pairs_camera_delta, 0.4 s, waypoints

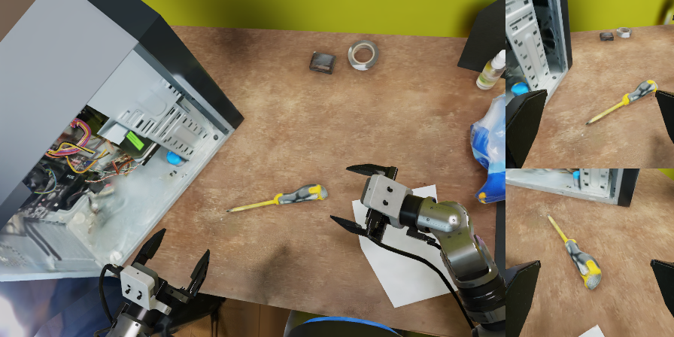R 154 42 743, -77 -20 60, 34 -93 13, 82. L -113 124 718, 45 -82 36, 88 35 -33, 82. Camera 866, -24 -20 -95

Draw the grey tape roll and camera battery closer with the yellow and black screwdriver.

R: position x=-45 y=+9 z=+66 rotation rx=-3.4 ry=-1.8 rz=-13.3
